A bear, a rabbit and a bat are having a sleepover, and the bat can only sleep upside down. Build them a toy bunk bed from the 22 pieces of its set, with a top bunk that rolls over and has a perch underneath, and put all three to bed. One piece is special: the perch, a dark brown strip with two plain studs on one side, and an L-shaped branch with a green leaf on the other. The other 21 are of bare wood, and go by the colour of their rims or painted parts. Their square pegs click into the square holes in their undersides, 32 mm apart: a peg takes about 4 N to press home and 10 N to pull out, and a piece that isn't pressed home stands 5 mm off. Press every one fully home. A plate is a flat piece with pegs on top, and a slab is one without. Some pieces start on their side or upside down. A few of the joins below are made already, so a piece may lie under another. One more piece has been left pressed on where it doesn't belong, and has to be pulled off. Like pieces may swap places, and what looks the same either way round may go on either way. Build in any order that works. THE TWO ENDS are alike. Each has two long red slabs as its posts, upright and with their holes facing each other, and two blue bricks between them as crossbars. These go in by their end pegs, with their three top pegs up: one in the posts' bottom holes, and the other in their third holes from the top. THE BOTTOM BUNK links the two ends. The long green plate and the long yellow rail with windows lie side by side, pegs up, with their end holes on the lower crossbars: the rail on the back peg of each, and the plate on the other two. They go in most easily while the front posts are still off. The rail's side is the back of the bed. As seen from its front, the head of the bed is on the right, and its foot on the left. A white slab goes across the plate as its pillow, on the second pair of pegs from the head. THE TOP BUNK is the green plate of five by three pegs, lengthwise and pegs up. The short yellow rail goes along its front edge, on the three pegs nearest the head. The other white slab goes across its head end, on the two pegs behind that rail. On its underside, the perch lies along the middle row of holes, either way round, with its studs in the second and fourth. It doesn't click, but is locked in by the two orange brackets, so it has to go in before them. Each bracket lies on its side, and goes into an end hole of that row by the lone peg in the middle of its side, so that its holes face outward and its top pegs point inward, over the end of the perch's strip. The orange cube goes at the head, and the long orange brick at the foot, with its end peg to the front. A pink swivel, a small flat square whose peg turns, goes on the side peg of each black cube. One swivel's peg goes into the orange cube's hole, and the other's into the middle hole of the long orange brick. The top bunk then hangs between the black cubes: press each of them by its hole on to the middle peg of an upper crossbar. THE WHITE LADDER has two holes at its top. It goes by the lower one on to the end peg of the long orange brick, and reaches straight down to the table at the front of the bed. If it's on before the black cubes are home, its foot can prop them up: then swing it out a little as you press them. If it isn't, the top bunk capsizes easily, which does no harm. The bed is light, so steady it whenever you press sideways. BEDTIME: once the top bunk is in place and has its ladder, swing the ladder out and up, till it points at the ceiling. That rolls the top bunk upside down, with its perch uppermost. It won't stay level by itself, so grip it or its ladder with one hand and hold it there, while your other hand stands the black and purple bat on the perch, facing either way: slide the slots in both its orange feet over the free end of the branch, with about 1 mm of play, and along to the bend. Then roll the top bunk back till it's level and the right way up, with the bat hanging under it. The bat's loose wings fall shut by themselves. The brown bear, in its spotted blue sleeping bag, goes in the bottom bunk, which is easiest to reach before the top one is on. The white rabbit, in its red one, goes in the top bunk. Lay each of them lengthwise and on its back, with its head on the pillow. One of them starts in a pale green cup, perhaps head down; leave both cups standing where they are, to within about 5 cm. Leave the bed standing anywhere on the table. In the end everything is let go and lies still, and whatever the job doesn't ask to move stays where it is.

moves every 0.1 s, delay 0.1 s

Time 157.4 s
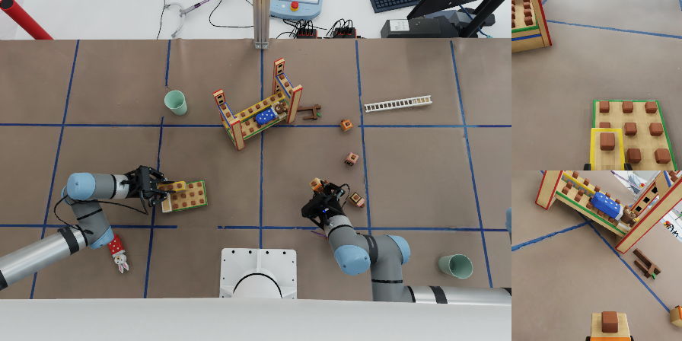C576 R552747297487564576571453552032 L425764298563576512519500402032

R499519510508518556490
R501525506505512541490
R501530504503508528490
R501528502502504517490
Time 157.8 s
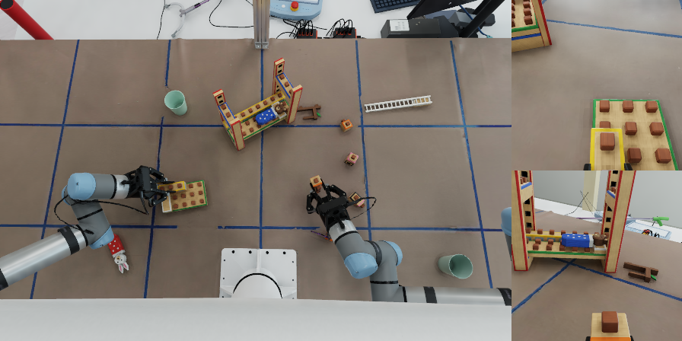C576 R551751300473547584593490535032 L425764298563576512519500402032

R501525501501502509490
R501519500500501504490
R501513499
R501508499500500501514
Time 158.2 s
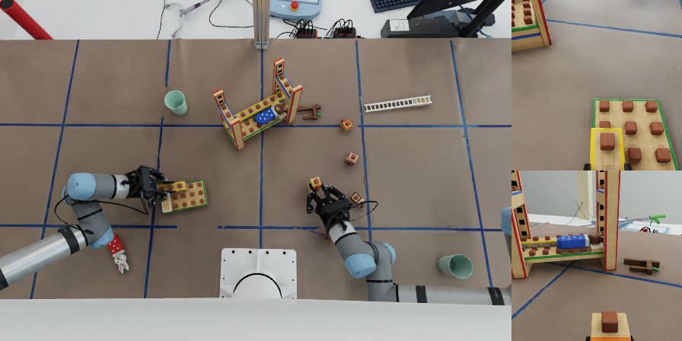C576 R551757300471543585594499533032 L425764298563576512519500402032

R500505499500500501507
R500503499500500500507
R500502499500500500507
R500501499500500500507
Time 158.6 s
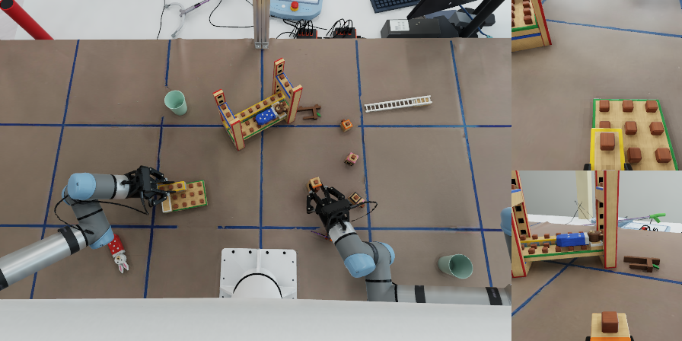C576 R551759300471543585595500533037 L425764298563576512519500402032

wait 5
L500501500
hold
L500503500
L499504499
L499504499499500501490
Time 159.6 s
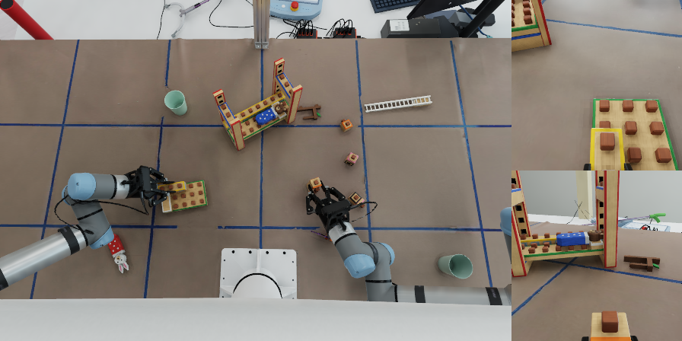C576 R551759300471543585595500533039 L425765298563576512519500402032

L499505499
L499505499
L498506499
L498506499
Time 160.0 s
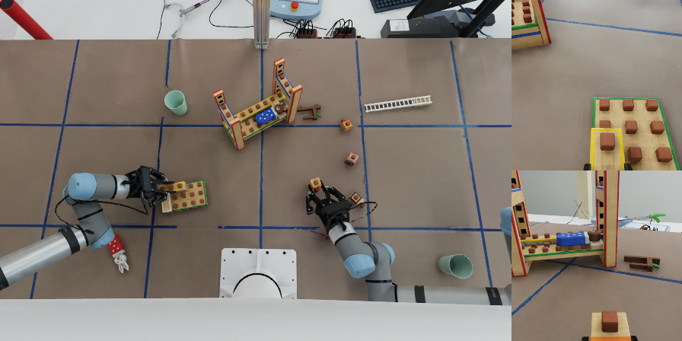C576 R551759300471543585595500533039 L425765298563577512519500402032

L498506499
L498506499
L498506499
L497506499
